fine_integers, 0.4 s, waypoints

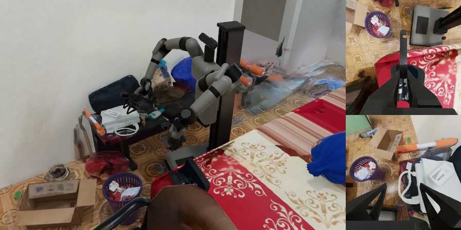R 446 -304 202, 68 6 -73, 7 -100 -2, 79. L 348 377 364, -7 -29 -95, -99 -8 10, 16. Camera 763 1490 1386, -29 -77 -56, -94 35 0
44598,-30379,20233,-28857,-875,-11274,7891,34796,37699,36374,21190,-19294,2077,1640

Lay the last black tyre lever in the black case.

46884,-39301,17562,-30144,6194,-11473,8728,33476,46450,36896,21426,-19257,1430,0
